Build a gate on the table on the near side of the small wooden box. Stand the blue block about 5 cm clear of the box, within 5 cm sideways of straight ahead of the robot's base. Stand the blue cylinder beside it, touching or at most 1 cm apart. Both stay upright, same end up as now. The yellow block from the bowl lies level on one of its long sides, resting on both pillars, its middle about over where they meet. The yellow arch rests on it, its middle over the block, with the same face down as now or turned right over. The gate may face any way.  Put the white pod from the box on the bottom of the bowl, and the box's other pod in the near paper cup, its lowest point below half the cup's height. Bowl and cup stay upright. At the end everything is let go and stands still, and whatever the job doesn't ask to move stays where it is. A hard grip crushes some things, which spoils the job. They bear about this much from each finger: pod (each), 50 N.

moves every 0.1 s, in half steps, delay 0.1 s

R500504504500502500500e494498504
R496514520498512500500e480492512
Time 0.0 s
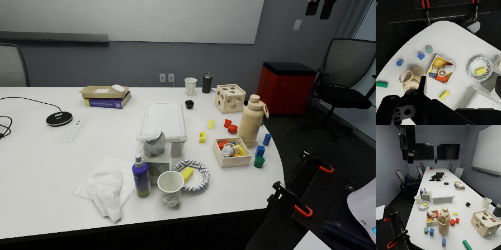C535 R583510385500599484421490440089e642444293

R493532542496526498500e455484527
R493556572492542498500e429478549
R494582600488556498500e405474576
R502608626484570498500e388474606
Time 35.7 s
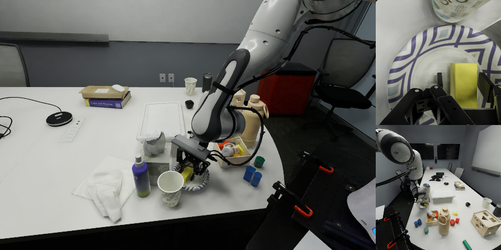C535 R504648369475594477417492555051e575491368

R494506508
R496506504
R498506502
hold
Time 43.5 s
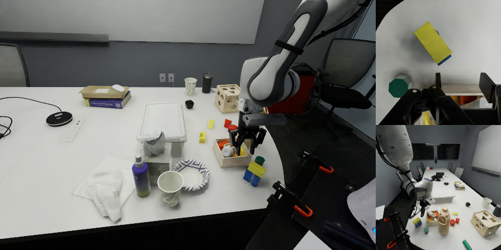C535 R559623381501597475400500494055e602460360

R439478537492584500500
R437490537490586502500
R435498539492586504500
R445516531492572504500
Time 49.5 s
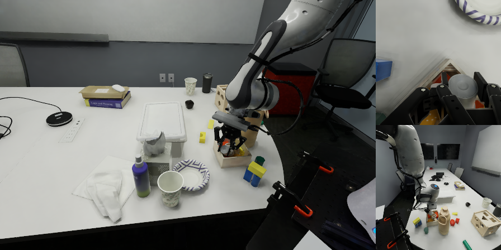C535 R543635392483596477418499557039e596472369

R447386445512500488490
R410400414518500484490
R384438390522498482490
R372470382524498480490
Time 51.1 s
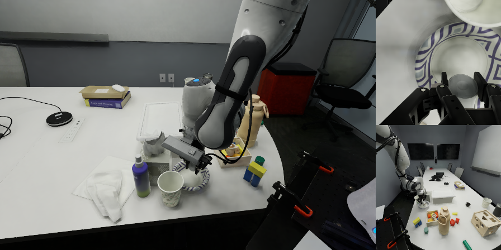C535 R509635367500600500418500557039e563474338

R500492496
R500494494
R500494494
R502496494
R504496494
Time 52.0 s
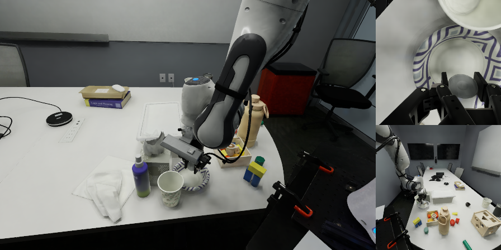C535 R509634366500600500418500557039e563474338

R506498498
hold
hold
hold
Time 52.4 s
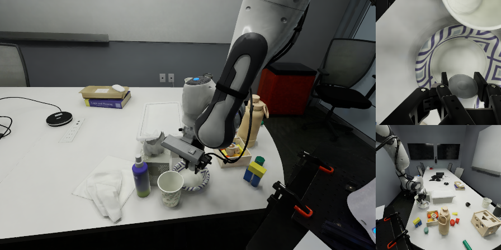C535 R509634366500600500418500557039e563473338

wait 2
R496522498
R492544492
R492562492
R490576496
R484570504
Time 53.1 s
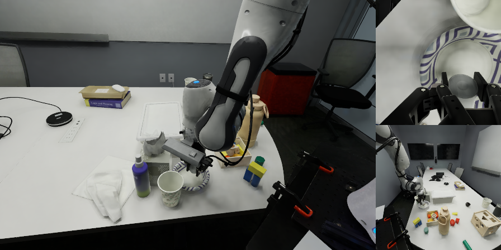C535 R511638364502600499418502557039e562475338

R480558508
R478548510
R476540510
R476532510
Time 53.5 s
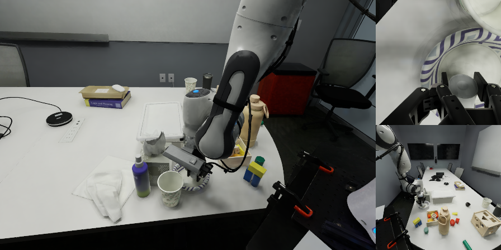C535 R511643364502600499418503557039e560479340

R478526508
R480522508
R480520508
R480520508502500504516
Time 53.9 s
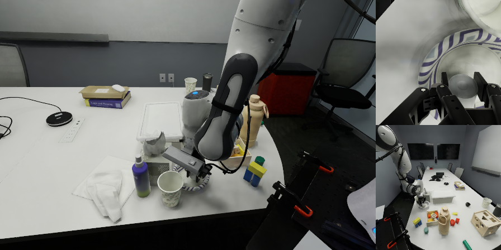C535 R511644364502600499418502557039e559481340

R480520508502500504516
R484520506502500504516
R490516504502500504509
R496484502
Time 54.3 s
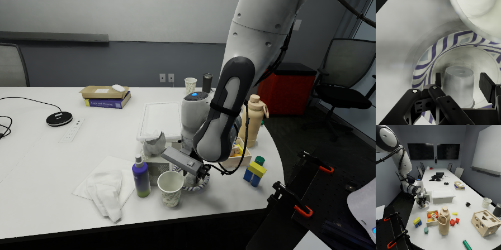C535 R509646365500600500418500557055e558482340

R500450500
R510406506496494502500
R524372510492486504500
R551348537486478504500
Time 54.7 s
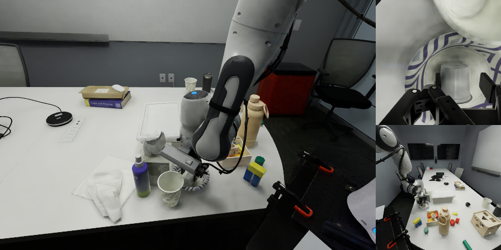C535 R506641366497600500417498556055e562479342

R575334563484472504500
R592354602482470504500
R598378624482468504500
R594420636480468504500
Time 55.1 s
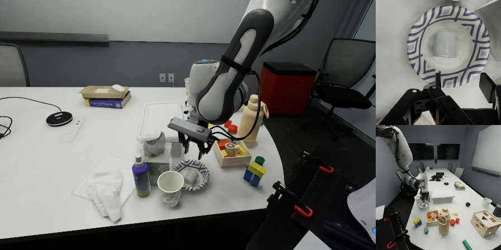C535 R511623379494600494412498547055e574468348

R581454640480466504500
R559488643478466504500
R541512647478466504500
R523540648476466506500
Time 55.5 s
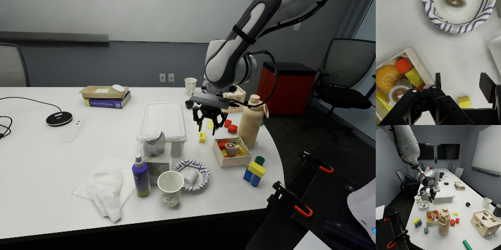C535 R526615406495599485405500532055e588469360

R513562650476466506500
R497590642476466506500
R485608638476466504500
R472614604480472502500
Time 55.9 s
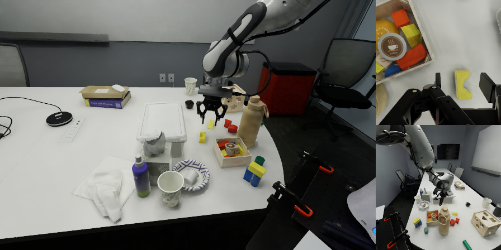C535 R529623425495597475402500519055e589482372

R465612575486478500500
R471580543492484500500
R480544524496488498500
R488510512498490498500
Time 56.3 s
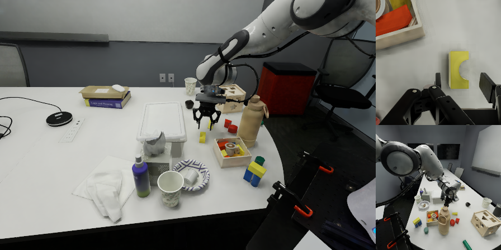C535 R525640436495595468401498512055e586504380

R494490506498490496500
R500484502498490496500
R504484498498490496500
R504490498498492496500
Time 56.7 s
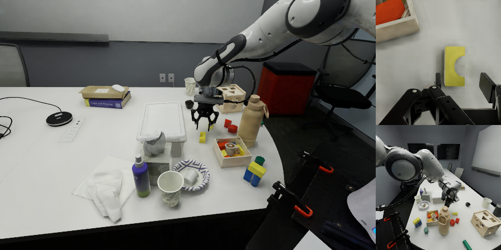C535 R524639438496595468400499510055e585508380

R504496496
R504500496
R502502498
hold
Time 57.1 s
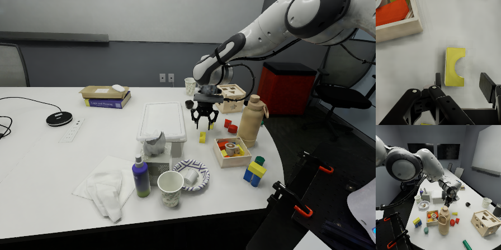C535 R524638437497594467400500507055e585508380

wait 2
R504514502502504500500
R506528502502508500500
R506542504502508500500
R502554506502508500500
R498550508502508502500
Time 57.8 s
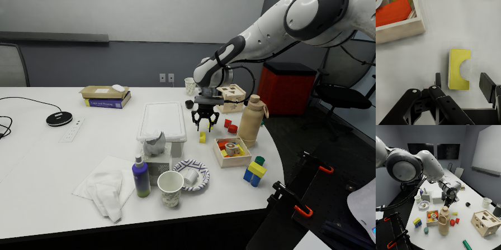C535 R525642436498594466400501508055e585509381

R494542510504506502500
R492530512504506502500
R490520512504506502500
R490512512504504502500
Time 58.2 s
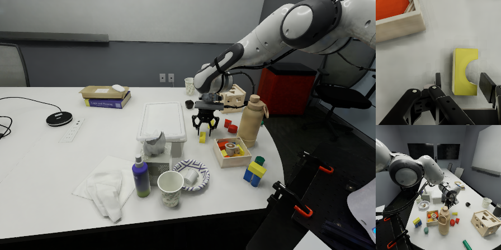C535 R526648436498594466400501509055e585514381

R490506510504504502500
R492504510504504502500
R492504508504504502500
R494504508504504502500
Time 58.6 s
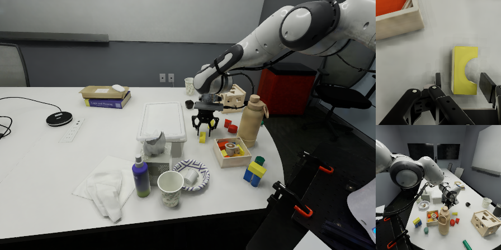C535 R525648436498594466400501509055e585515381

R494504506
R496502502502504500460
R498502500500504500460
R498500500500504500460
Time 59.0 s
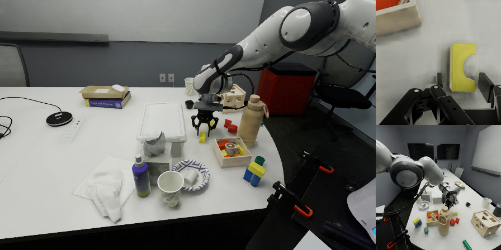C535 R525649437497595468400500510047e585515381

R498498500500502500460
R498498500500502500469
R500498498500500500471
R500498498500500500471
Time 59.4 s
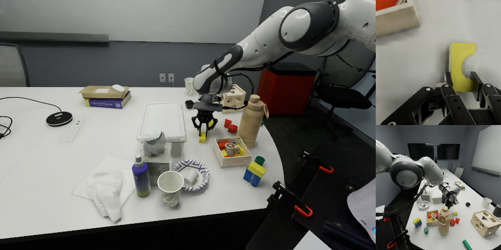C535 R524649437496595468401500511030e584515381

R500498498500500500471
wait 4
R502472498
R502446498
R510408488500490500490
R521380472500482498490
R547362433498468498490
R572356397498456496490
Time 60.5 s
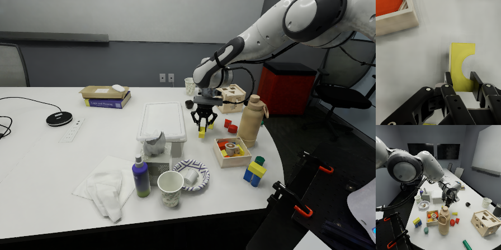C535 R523637438496595470400498507030e585504379

R599366364498448496490
R615378346500444496490
R623394332502442498490
R629406326502442500490
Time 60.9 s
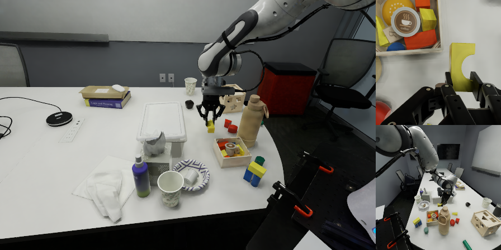C535 R532622424504595469401500487030e588484373

R631418322502442500490
R631428324504442502490
R631444326504442502490
R631456328506440502490
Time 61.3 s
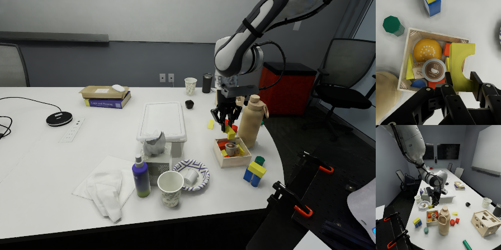C535 R549612398512595471409499460030e596463359

R627490336506440502490
R621518344506442502490
R594546382504450502490
R565566419504458502490
